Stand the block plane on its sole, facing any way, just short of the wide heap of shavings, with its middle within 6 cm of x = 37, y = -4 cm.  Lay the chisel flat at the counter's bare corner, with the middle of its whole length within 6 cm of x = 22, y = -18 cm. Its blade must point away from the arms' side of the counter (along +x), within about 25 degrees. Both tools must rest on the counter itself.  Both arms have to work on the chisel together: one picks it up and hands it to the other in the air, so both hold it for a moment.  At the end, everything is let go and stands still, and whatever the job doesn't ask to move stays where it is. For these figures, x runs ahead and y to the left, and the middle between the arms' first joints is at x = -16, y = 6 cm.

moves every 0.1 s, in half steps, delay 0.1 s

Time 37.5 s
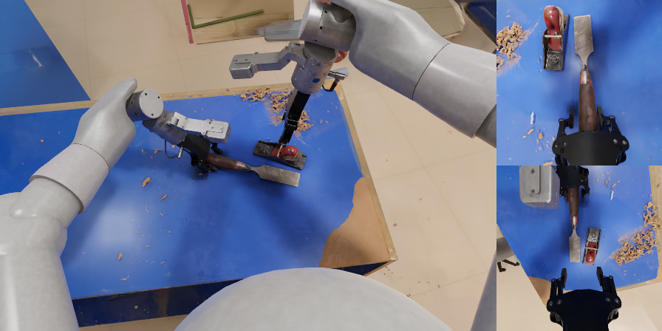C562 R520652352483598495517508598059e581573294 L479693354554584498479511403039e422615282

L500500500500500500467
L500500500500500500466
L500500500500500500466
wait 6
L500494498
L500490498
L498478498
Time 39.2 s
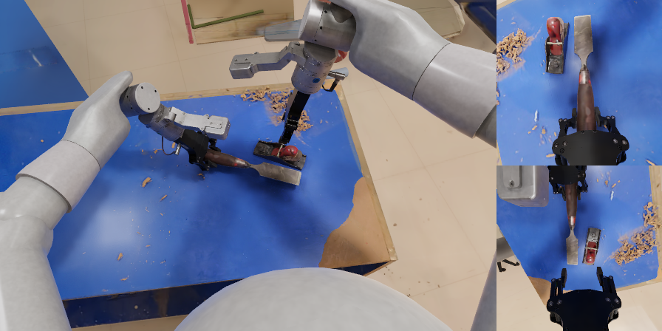C562 R520652352483598495517508598059e581573294 L478686352553585498479511403035e419611281

L500486500e496480499
L495494503
L500496500
L500496500
L500496502
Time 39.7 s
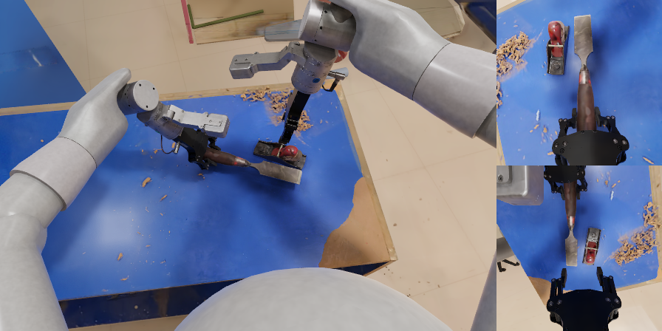C562 R520652352483598495517508598059e581573294 L479685352554584498479511403035e419609281

L499496504
L500496502
hold
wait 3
R488504500 L502492498502498498490
R476508497500498502500 L505486497505498497490
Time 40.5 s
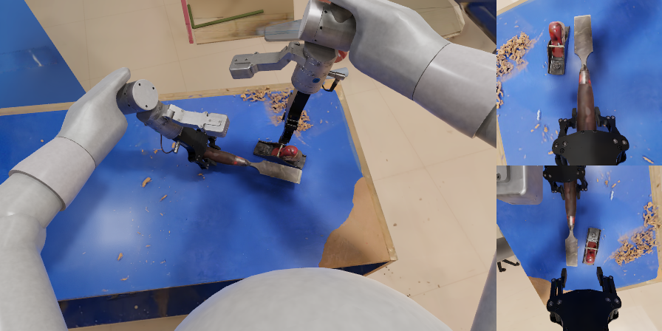C562 R520652352483598495517508598059e580573294 L479684352554584499480512403035e417609280

R449518491 L512470490512496492490
R427526489 L517458485519492488490
R407532477 L518452481519492486490
R400534471 L519452479519494486490
R421546476 L515464485514496491490
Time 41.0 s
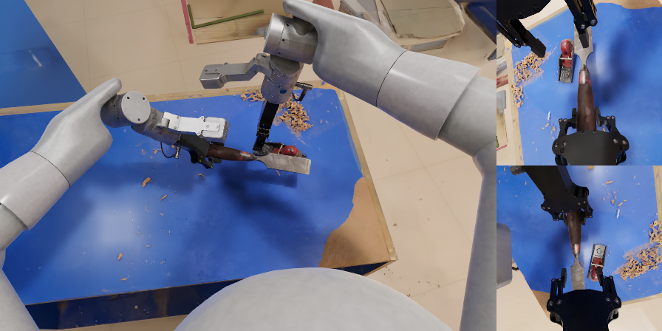C562 R503657349482598496517507598059e572577297 L482675350561578514487527404035e407606273

R448558483 L508478489507498495490
R476554489 L503490495
R488546491e485518505
R495532497e487508501
R498524500
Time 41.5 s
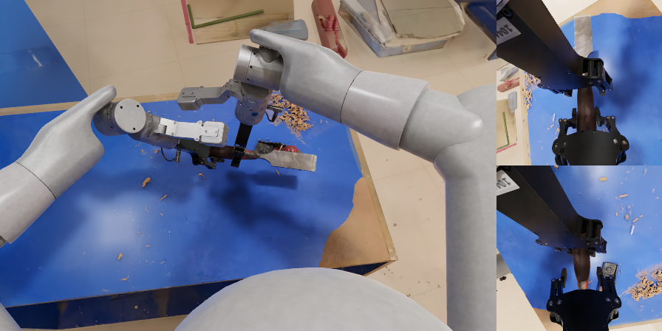C562 R493669346482598495516508598059e565583300 L484671348563575518490532406035e403605269

R498512502
R500506500
hold
hold
R500500500500498500460
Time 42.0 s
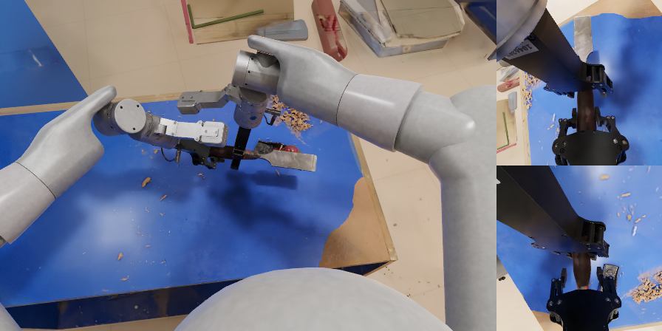C562 R493671346482598495516508598059e564584300 L484671348563575518490532406035e403605269

R500500500500498500460
R502500500500500500460
R500500500500500500470
R500500500500500500470
R500500500500500500470
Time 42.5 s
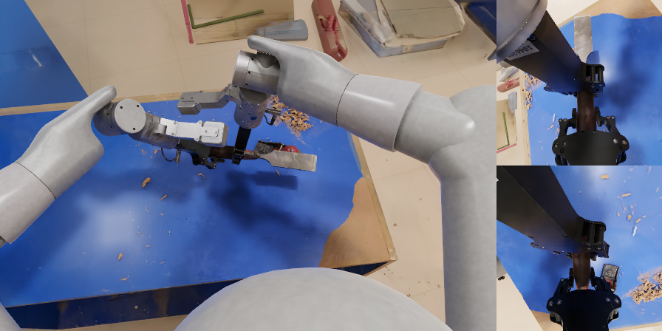C562 R493671346482598495516508598030e564584300 L484671348563575518490532406035e403605269

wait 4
L500500500500500500526
L500500500500500500526
L500502500500500500523
L498506498500500502507
L498506498
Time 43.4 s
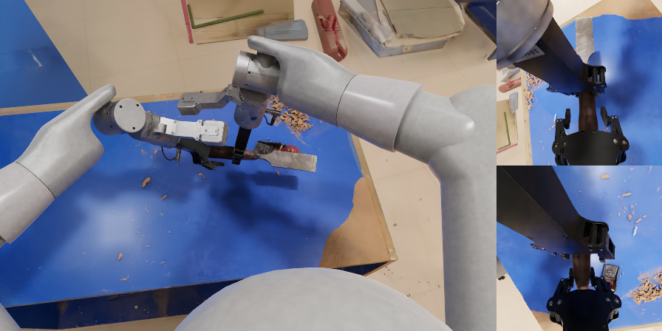C562 R493671346482598495516508598030e564584300 L484670348564575519490532406059e403605269

L498504498
hold
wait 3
L488490498
L476482497
R513502495500494498490 L443466498
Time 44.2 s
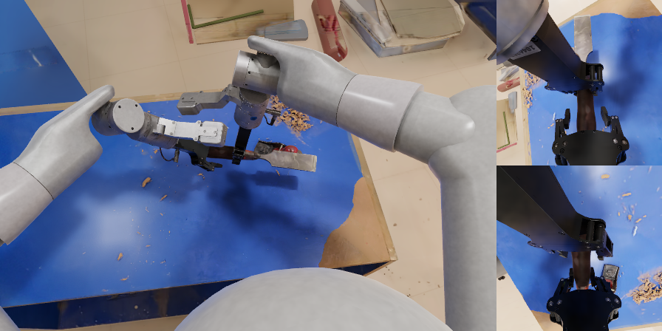C562 R493671346482598495516508598030e564584300 L482670348563576518489532406060e402605268

R527504487500488498490 L417454497
R554508474501472496490 L386460509
R574510466502460492490 L372472514
R585510463500452490490 L376480515e484512478
R585510463500446492490 L387480515e491512486
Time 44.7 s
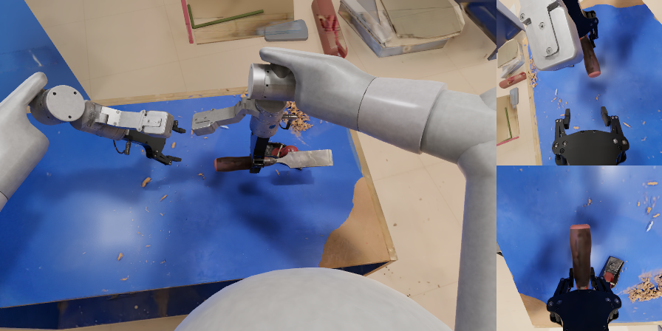C562 R505674340488599492491507599030e571580298 L457662348563576518488532406060e396602261

R583510464497444493490 L422488510
R579510463497444493490 L451492508
R575510464495444493490 L479496504
R573508464493446493490e543502490 L493498503
R572510468493446494490e545508491
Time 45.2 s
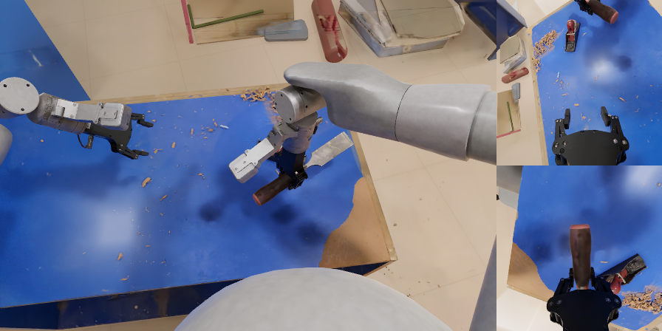C562 R525676331501599487442511581030e581574295 L442660350563576519489532406060e395603259

R567512463488444498490 Le502484502
R573514462489444496490 Le502480502
R575512464489446496490
R578512461486446497490
R580512459484446497490
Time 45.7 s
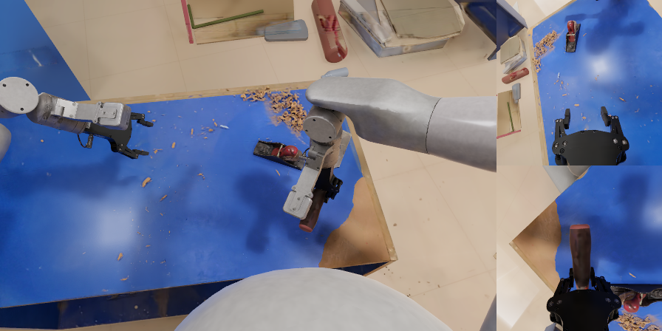C562 R543679322513597482410519539030e590575292 L442659350563575519489532406060e395601260

R582514460484450499490
R580518461484452499490e549518482
R553532472486464499490 Le504482503
R526548481487474501490 Le504480503
R508548489494486501490
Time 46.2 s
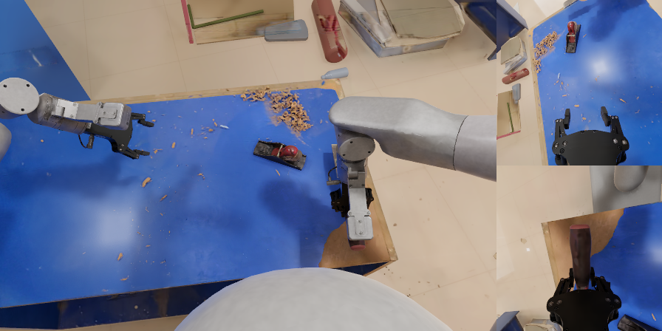C562 R561685315523595478403523496030e599578289 L442660350563575519490532406060e395600260

R504542493
R501532496
R501526496
R501514496
R501506496 Le504488503
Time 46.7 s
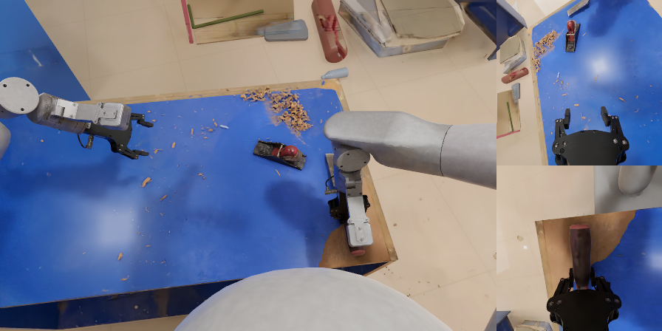C562 R561693314524594477403522492030e598583291 L442660350563576519489532406060e395599260

Le504488503
hold
hold
hold
hold
hold
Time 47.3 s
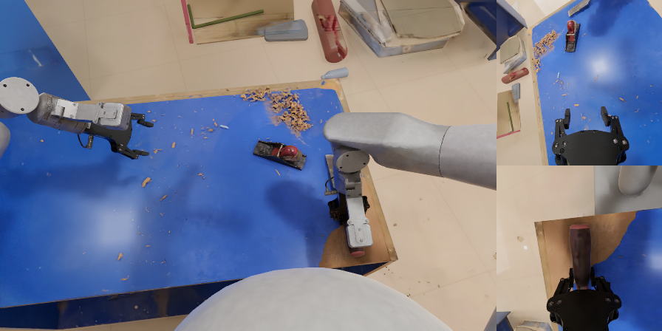C562 R561693313524594477403523492030e598584292 L442660350563576519489532406060e396597260

hold
hold
hold
R500500500500500500517
R500500500500500500517
R500500500500500500514
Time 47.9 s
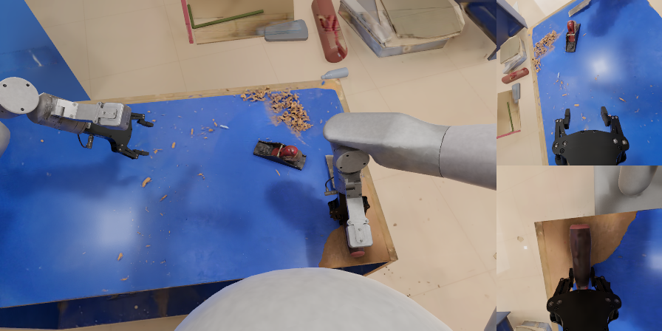C562 R561693313524594477403523492037e598584292 L442660350563575519489532406060e396597260

hold
hold
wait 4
R498492502
R495480505
R489452514
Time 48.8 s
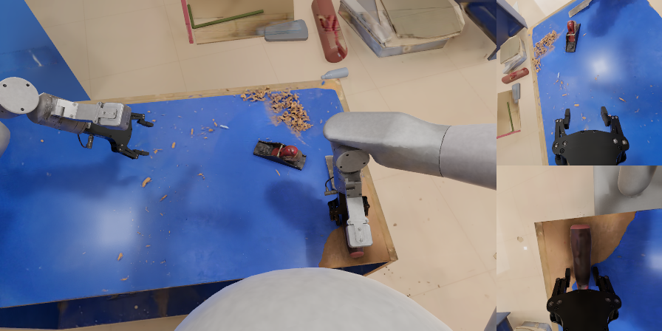C562 R561692313524594476403522492045e598583291 L442660350563575519490532406060e396597260

R483432521
R482424527
R482422527
R487442522
R492462517
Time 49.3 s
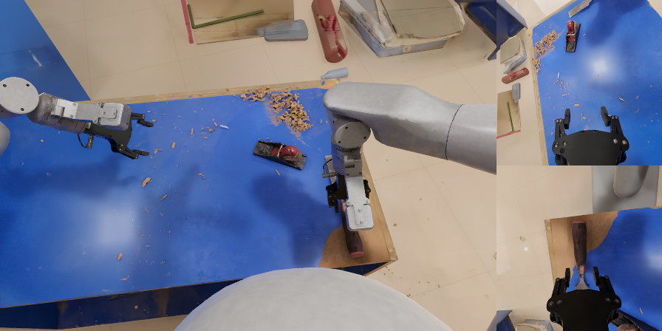C562 R557677317524594476403522492045e595576290 L442660350563575519490532406060e396597260

R499480506e483474494
R501490504e486478497
R503494505
hold
hold
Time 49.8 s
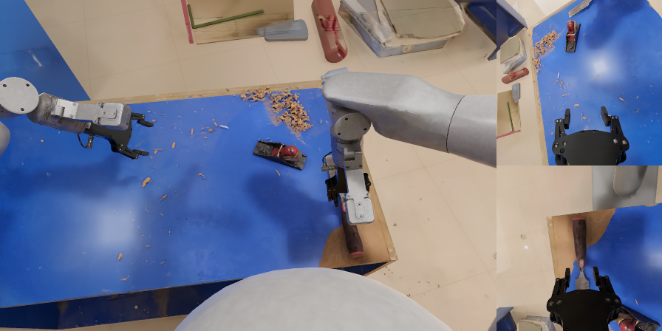C562 R556674318524594477403522492045e593572289 L442660350563575519490532406060e396597260

hold
hold
hold
hold
hold
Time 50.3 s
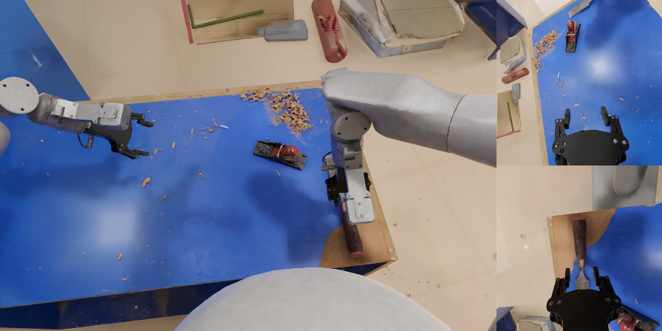C562 R556673318524594477403522492045e593572289 L442660350563575519490532406060e396597260

hold
hold
hold
hold
hold
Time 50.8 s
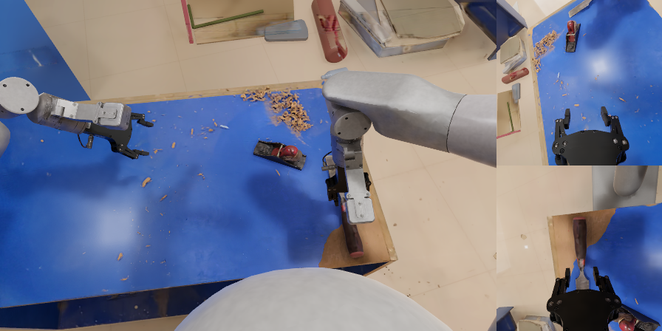C562 R556673319524594477403523492045e593572289 L442660350563575519490532406060e396597260

done
